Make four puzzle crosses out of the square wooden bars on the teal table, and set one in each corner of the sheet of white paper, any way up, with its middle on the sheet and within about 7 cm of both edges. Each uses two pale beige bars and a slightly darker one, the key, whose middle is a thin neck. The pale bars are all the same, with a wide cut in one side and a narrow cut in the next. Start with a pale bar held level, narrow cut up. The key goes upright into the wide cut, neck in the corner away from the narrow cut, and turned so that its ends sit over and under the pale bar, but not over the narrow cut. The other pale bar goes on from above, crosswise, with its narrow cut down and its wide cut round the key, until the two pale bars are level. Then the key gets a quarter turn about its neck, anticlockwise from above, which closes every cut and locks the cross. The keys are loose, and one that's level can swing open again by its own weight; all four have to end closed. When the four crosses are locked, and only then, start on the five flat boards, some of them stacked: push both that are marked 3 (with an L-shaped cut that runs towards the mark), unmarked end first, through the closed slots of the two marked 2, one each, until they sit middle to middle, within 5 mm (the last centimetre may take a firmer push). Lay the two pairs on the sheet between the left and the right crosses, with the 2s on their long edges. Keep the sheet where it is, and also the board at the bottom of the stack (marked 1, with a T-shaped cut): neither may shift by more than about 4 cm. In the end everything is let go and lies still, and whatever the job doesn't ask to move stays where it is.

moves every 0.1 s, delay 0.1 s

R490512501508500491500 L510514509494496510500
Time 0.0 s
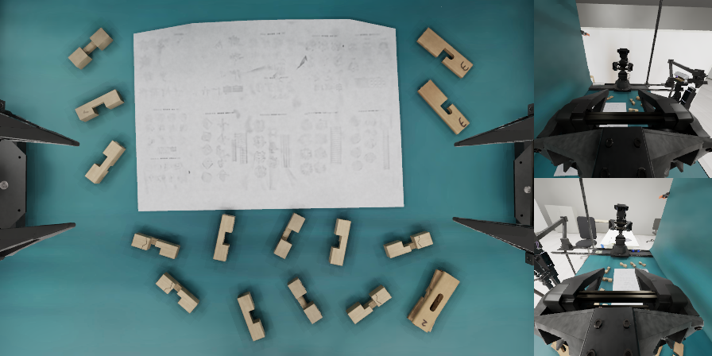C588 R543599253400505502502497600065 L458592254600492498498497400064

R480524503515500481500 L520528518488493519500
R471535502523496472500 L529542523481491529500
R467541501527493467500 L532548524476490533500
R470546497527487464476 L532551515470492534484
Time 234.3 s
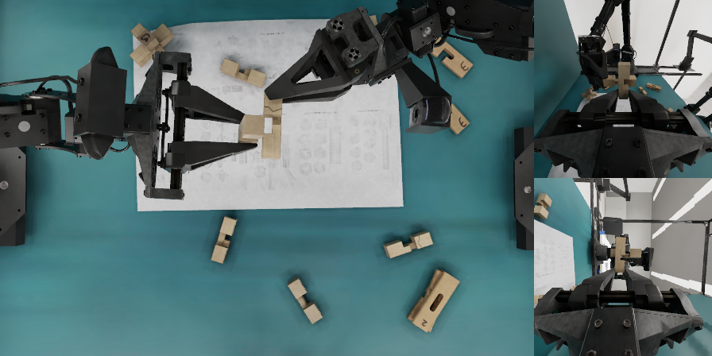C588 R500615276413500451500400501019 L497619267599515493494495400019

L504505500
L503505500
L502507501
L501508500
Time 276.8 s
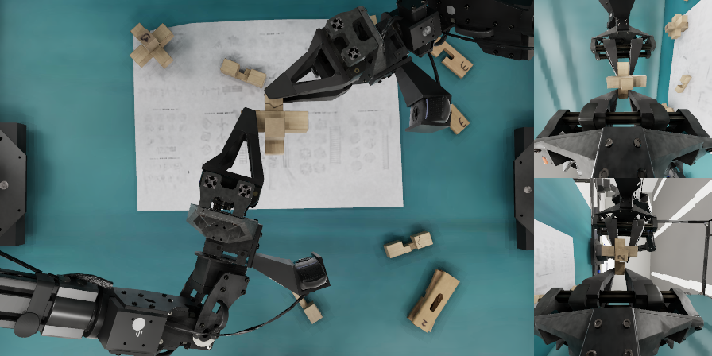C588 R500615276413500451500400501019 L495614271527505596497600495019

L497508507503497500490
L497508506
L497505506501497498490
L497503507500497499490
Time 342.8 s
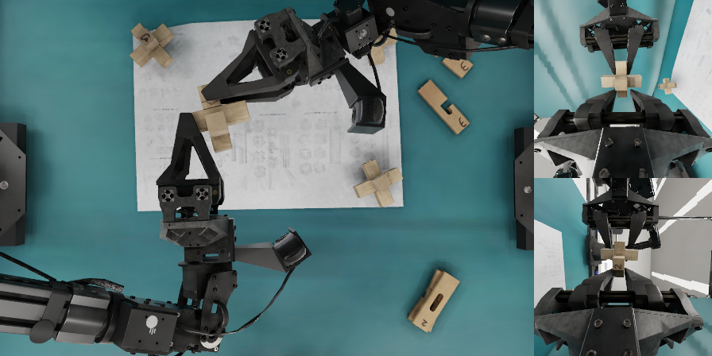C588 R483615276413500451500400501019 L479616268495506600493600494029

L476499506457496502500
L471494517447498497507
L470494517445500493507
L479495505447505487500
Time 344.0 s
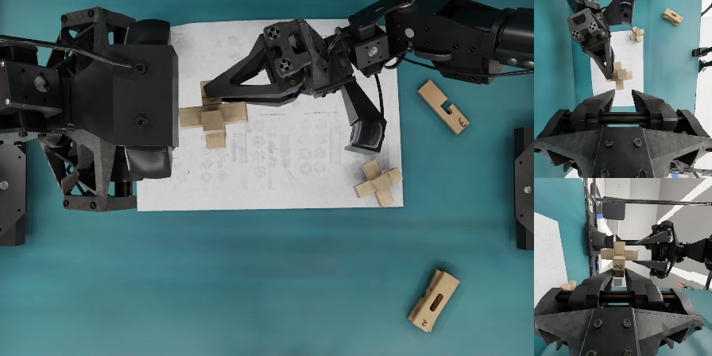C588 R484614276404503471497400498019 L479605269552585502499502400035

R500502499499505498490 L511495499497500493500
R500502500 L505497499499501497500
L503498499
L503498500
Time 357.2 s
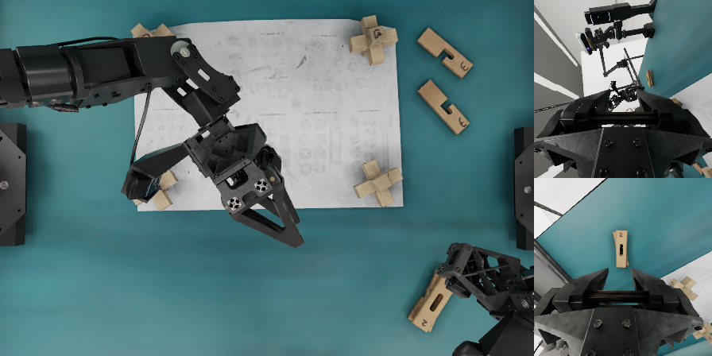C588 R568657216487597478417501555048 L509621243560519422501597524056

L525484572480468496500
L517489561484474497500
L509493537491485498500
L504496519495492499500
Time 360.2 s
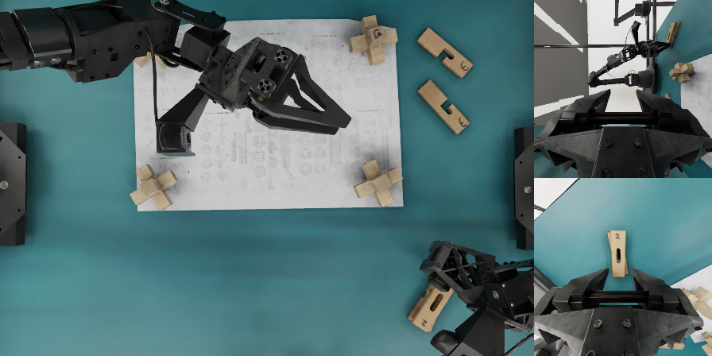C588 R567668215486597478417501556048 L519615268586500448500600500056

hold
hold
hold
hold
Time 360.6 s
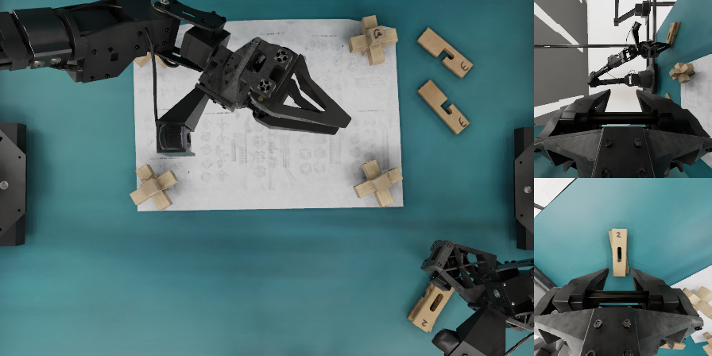C588 R567669215487597479417501556048 L519615268586500448500600500056

R500500500500501500460
R499499499500501500460
R499499499500500500467
R499499500500500500474
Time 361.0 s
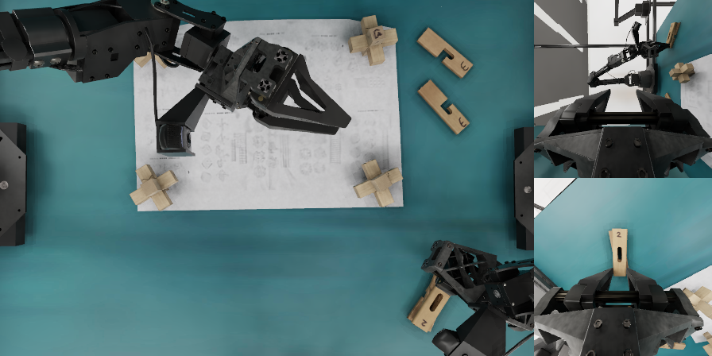C588 R567669215486597479417501556027 L519615268586500448500600500056

R500500500500500500474
R499499500500500500474
R499496500
R500493500
R495488501
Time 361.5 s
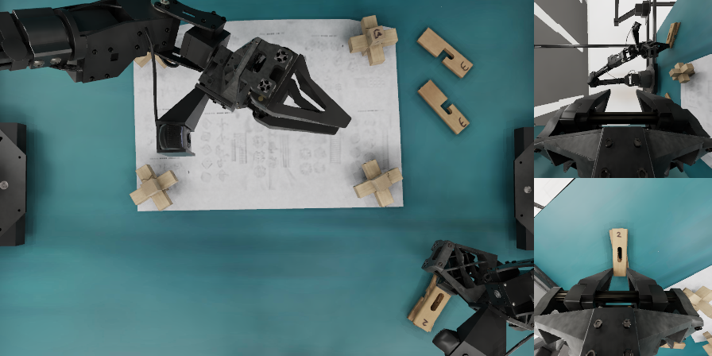C588 R568669215488597479417502556027 L519615268586500448500600500056

R490484502
R483485506
R477487510
R482491508499502502490
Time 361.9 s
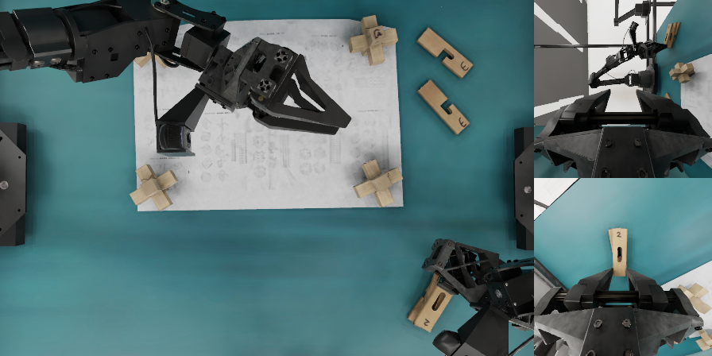C588 R566665217488597479416502555027 L519615268586500448500600500056

R488494503499502502490
R493496499
R495496499
R495496499
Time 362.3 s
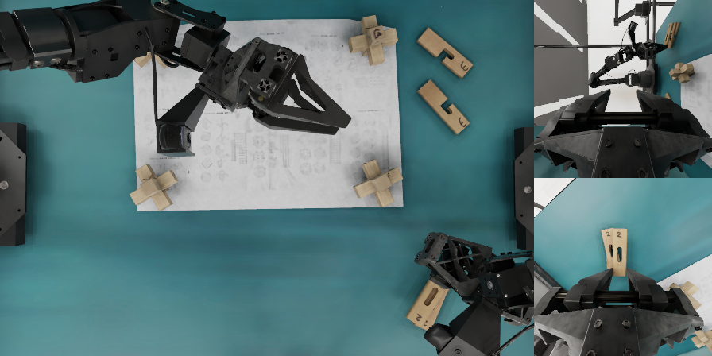C588 R564664218488597479417501556027 L519615268586500448500600500056

R495496499
R496497499
R496498500
R498499500
hold
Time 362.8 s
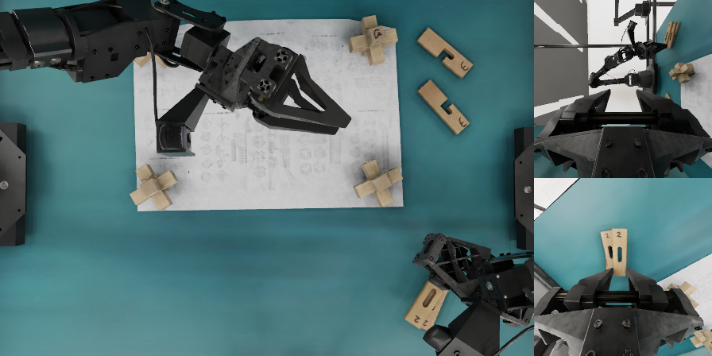C588 R563664218487597479417501556027 L519615268586500448500600500056

hold
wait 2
R495486501496508503490
R490472501493516506490
R483469505487530510490
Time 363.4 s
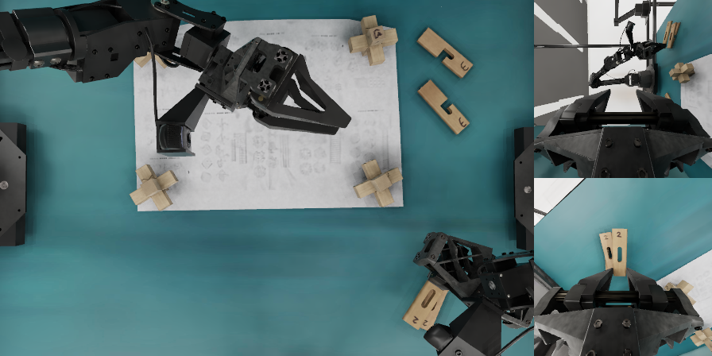C588 R561659218481595476422500563027 L519615268586500448500600500056

R478474508483538513490
R477479513479542514490
R479482516477542514490
R480482520474541514490
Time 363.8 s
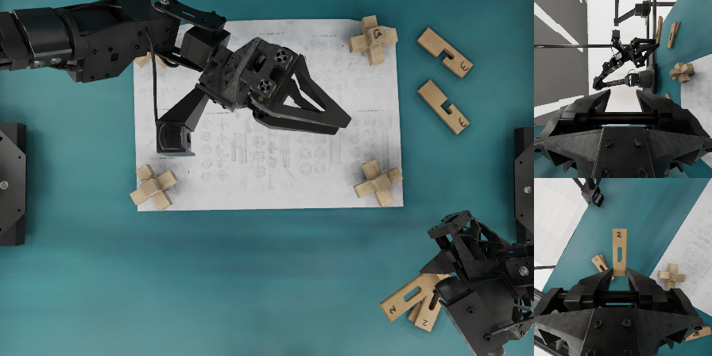C588 R553650221455585472456506589027 L519615268586500448500600500056

R481482522473540515490
R481480526471539514490
R481479528470538514490
R480478531468536514490
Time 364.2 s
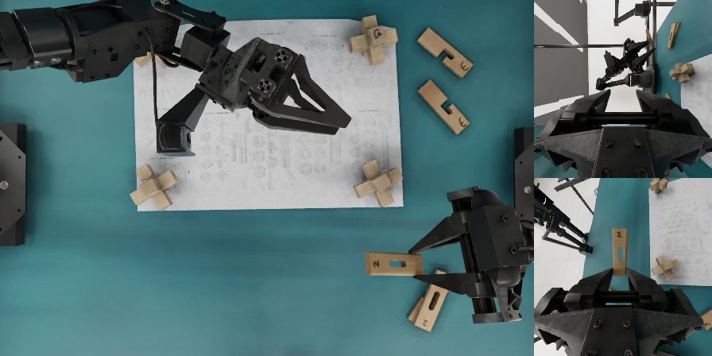C588 R545641228426563476499535594027 L519615268586500448500600500056

R480477534467536515490
R481476536467533517490
R482475538467531518490
R483476540466529519490
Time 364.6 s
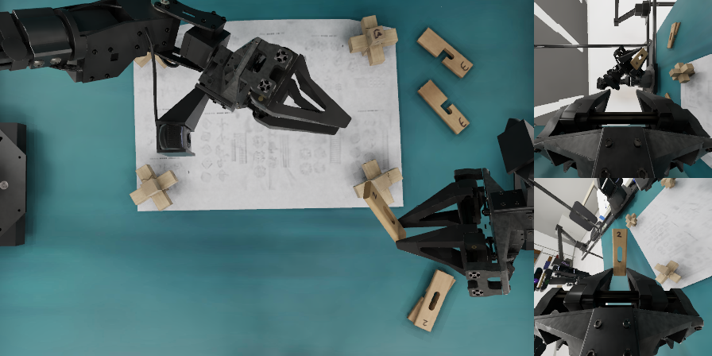C588 R537630240408538492524573563027 L519615268586500448500600500056

R484476542466528520490
R486476543467526521490
R488475544468524523490
R483483532477517518490
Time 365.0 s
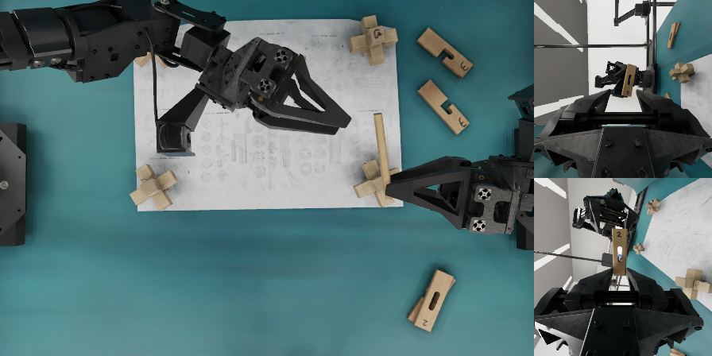C588 R531619257402510518512599511027 L519615268586500448500600500056

R477488521487510512490
R482495508495504506490
R491500503
R497502499
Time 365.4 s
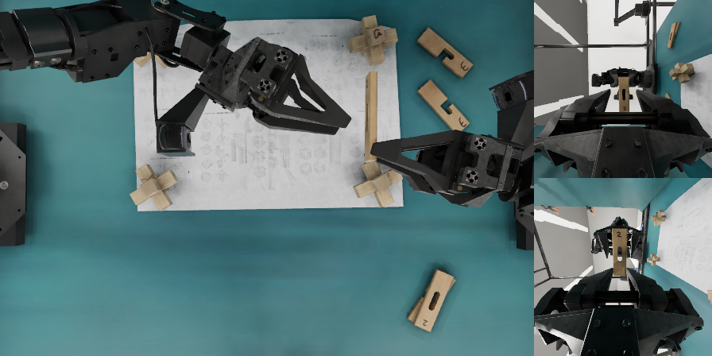C588 R526615263404501528500600499027 L519615268586500448500600500056

R498502498
R499502499
R499503499
R499502498
hold
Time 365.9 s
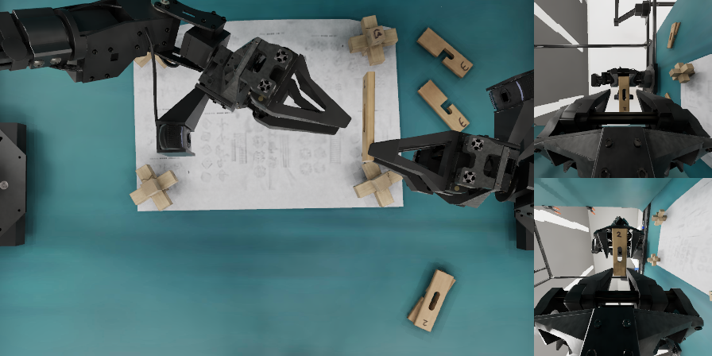C588 R526616263404501527501600499027 L519615268586500448500600500056

hold
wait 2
R498499500501499501490
R496497500501498502490
R492497501
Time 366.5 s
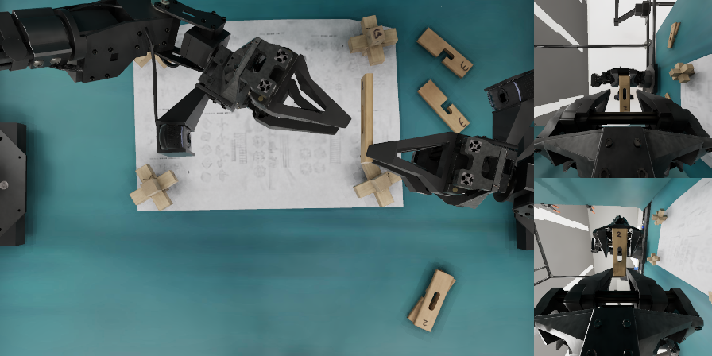C588 R525616263403500526500600500027 L519615268586500448500600500056

R490498500
R488498500
R488499500
R488499501
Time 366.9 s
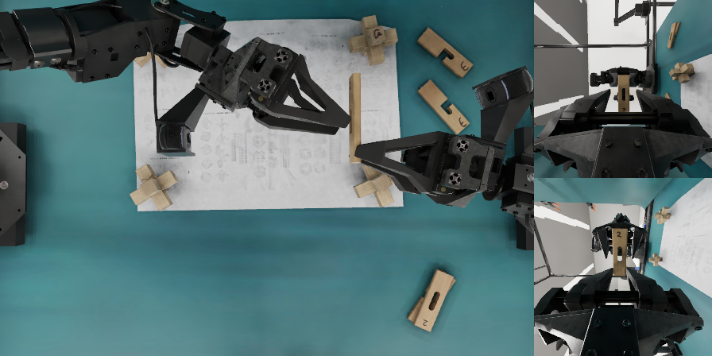C588 R522615263403499525499600501027 L519615268586500448500600500056

R488499501
R490498501
R493498501
R496499501
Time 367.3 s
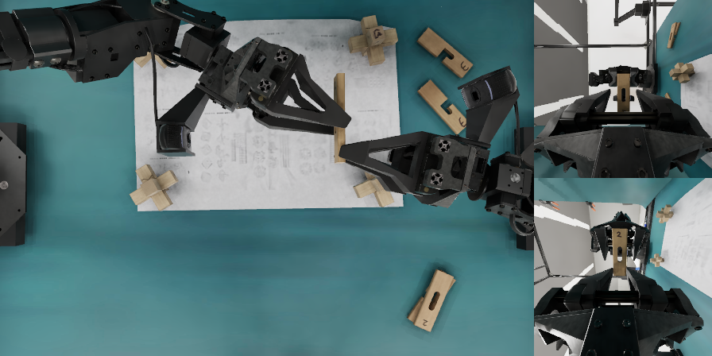C588 R518615263403499525499600501027 L519615268586500448500600500056

R497499501
R499499501 L500500500500499500460
L500500499500500500460
L500501500500500500460
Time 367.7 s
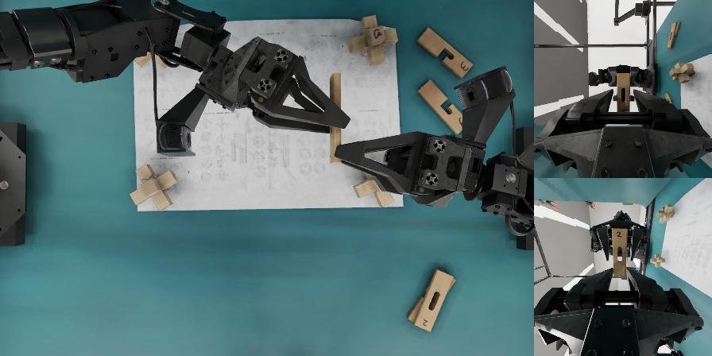C588 R517615263403499525499600501027 L519615268586500449499600500027

L500500499500500500474
L500500499500500500474
L500500499500500500474
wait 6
R500499501500500500518
R500499501500500500518
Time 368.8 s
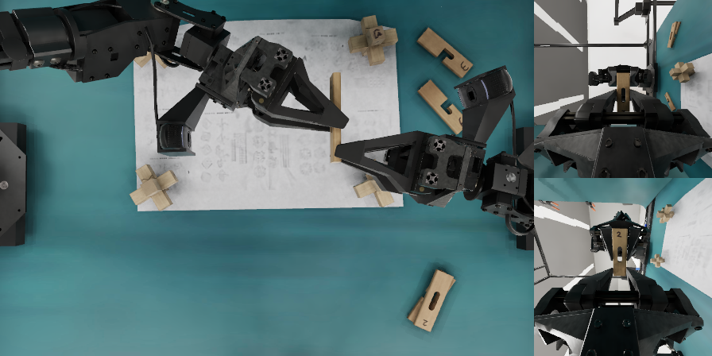C588 R517615263403499525499600500029 L519615269586500449500600500027

R500500500500500500515
R499499499
R499499498
R500499498
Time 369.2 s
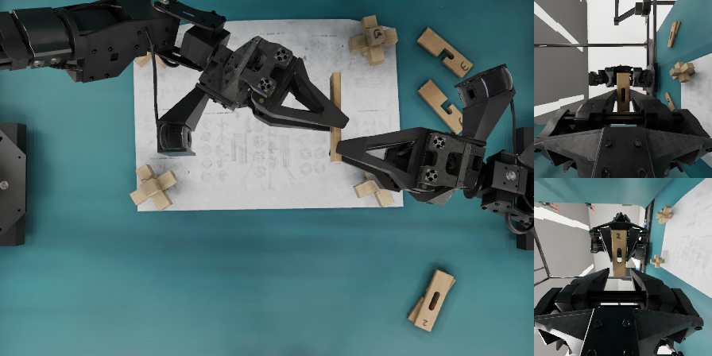C588 R517615263403499526499600500044 L519615269586500449500600500027

R500500498
R517508496504498494500
R535517496507497488500
R539542499515493473500
R533563502521489460500
R535575511525487452505
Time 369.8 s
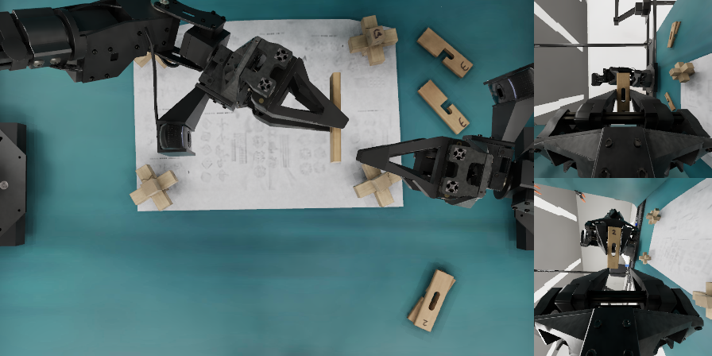C588 R526622262403515520518598512044 L519615269586500449500600500027

R541576516524486450505
R552570521522485450500
R561565524521485449500
R573554528519484448500
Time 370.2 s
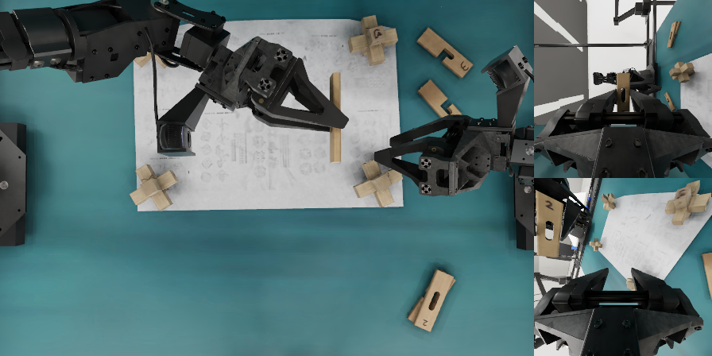C588 R543648268428568516566558547048 L519615268586500449499600500027

R579544530516485448500
R578529526510489454500
R575519523506491458500
R548509514503495474500
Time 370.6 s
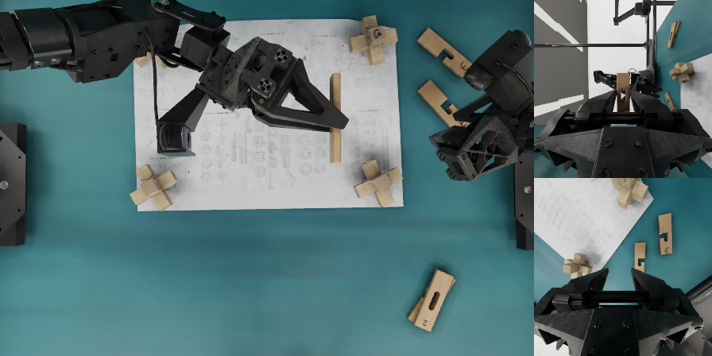C588 R569660276473595519575508566048 L519615268586500449499600500027

R523504506501499488500
R507502501500500496500
R502501499
R502502499
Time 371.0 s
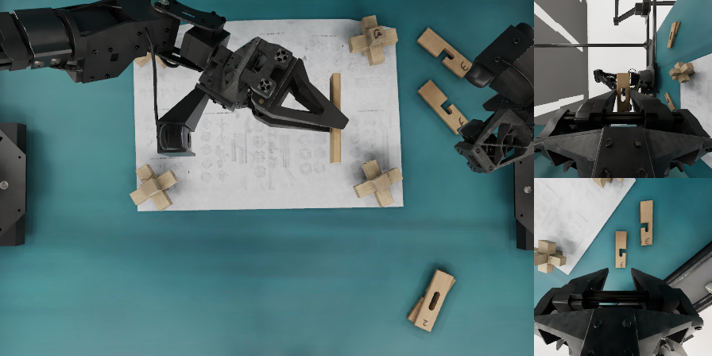C588 R575661278482596519574500567048 L519615268586500449499600500027

R501502499
R501502499
R501502499
hold
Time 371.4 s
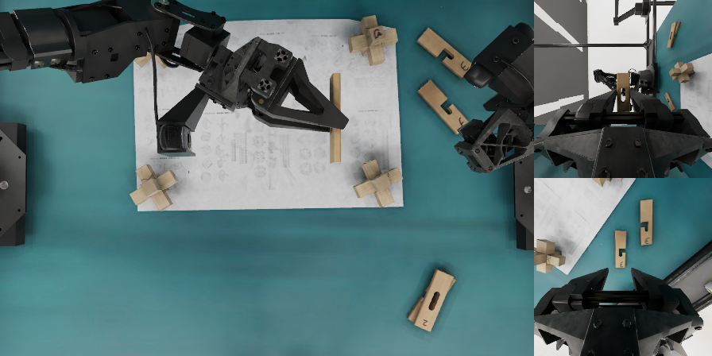C588 R575661278483597519574500567048 L519615268586500449499600500027

hold
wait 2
R499509501499501500500
R498518503499503500500
R499523502
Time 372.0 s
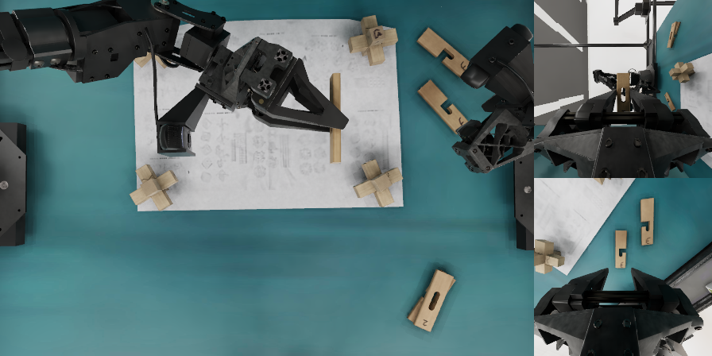C588 R574662278483597519575500567048 L519615268586500449499600500027

R503525501
R505523500
R506521499
R506516499
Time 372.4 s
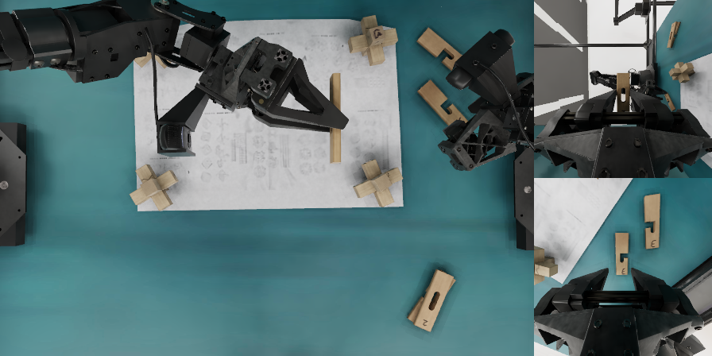C588 R573669278483597519576500565048 L519615268586500449499600500027

R506512499
R507509499
R507506498
R507505499
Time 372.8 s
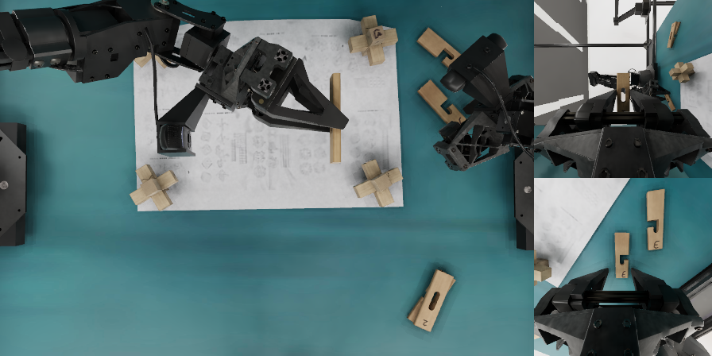C588 R573672278483597519576500565048 L519615268586500449499600500027

R507503499
R507503499
R507503499
R507503499
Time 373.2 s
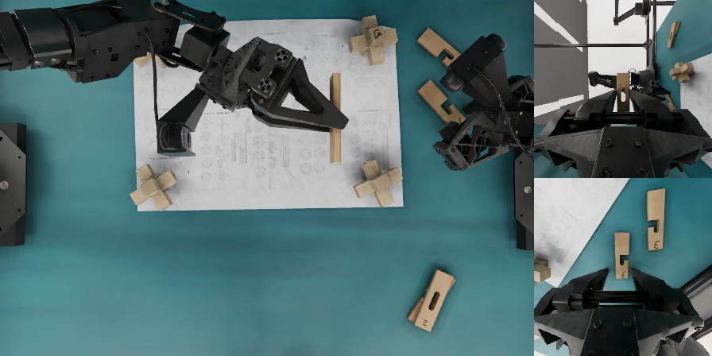C588 R573673278483597519576500565048 L519615268586500449499600500027

R505502499
R504501500
R503501500
R503501500
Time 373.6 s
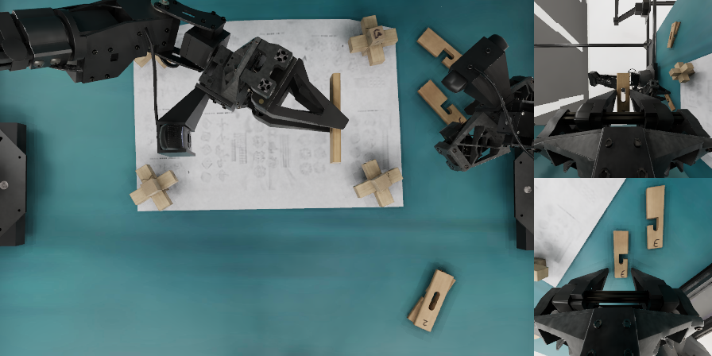C588 R573673278483597519576500565048 L519615268586500449499600500027

R502501499
R502501499
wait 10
R501501499500500500460
R501501499500500500460
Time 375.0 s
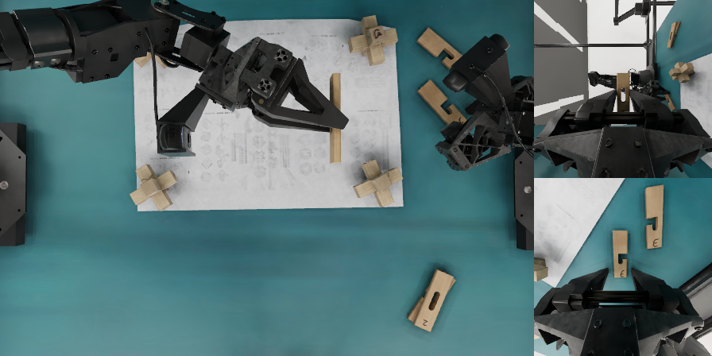C588 R574673278483597519576500565042 L519615268586500449499600500027

R500499500500500500466
R500500500500500500474
R500500500500500500474
R500500500500500500474
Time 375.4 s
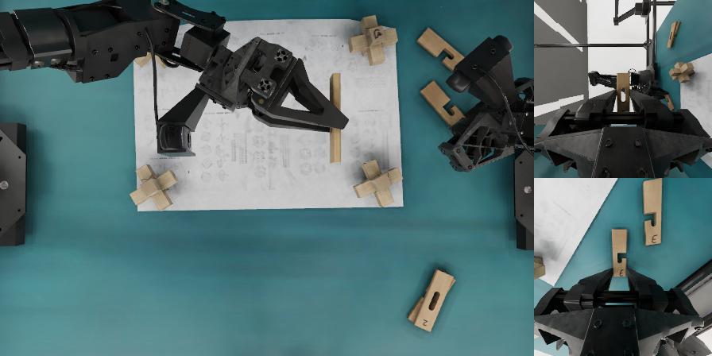C588 R575673278485597519577500564027 L519615268586500449499600500027

hold
R500494500
R500488500
R498482501
R494478502
R491475503
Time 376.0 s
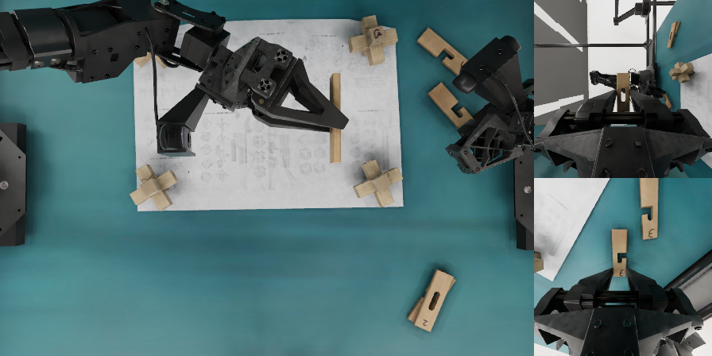C588 R578671277488598517577499564027 L519615268586500449499600500027

R489473504501500503490
R489480504501499503490
R489487504501499503490
R489491504502499504490
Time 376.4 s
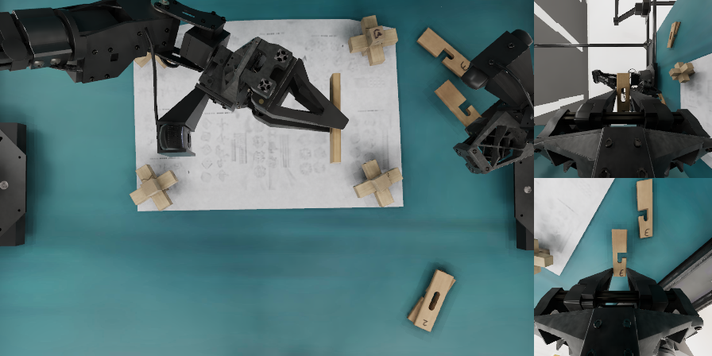C588 R578666276488598516577499564027 L519615268586500449499600500027

R489492504502500504490
R489492504502499504490
R490493504501499503490
R491494503501499503490
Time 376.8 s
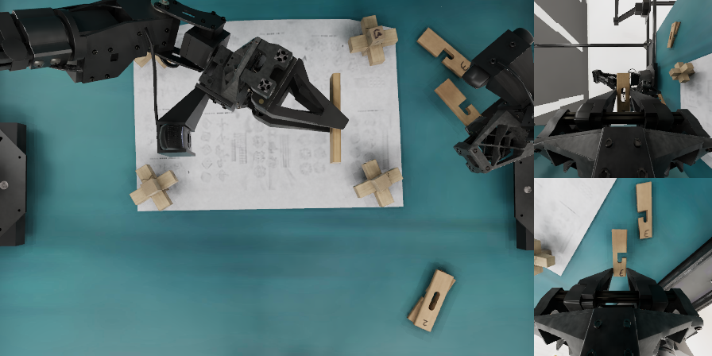C588 R577665277487598517577499564027 L519615268586500449499600500027

R494496502
R497498501
R498499501
hold
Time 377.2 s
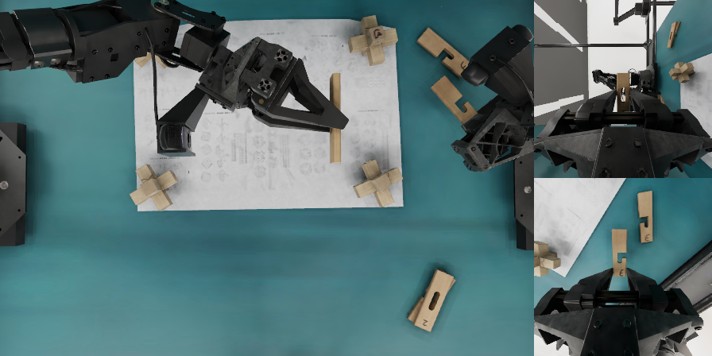C588 R576664277485597518577500564027 L519615268586500449499600500027

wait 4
R485486500502494502490
R471472499504487505490
R458454495506480509490
R452444490507476510490
